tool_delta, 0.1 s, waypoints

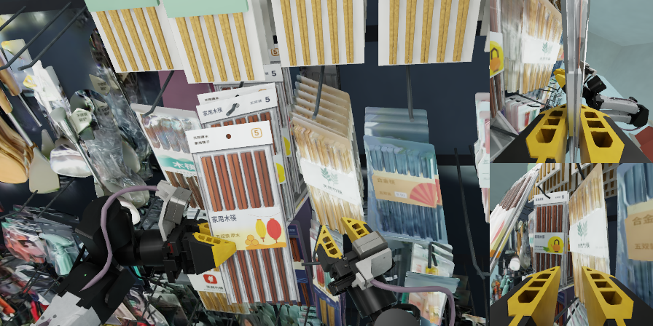R 32 604 480, -34 -41 85, 93 -4 36, 28. L -130 578 453, 99 -2 -10, -10 -36 -93, 9. Camera 1743, -12 67 73, 98 18 0

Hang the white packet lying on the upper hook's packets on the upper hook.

R500500500501500502499 L504496498500501500491
